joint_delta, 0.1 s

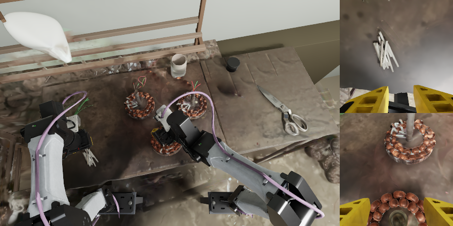R joints 46 81 49 -9 -2 3, 274 39 147, 50 57 -65, 71 -70 -6, 55. L joints 22 73 62 -74 0 1, 198 330 148, 8 2 -100, 36 -93 1, 25. Camera 19 3 867, 39 0 -92, 0 -100 -1

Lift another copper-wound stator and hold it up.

R499507497443501498501 L500500500500500500501
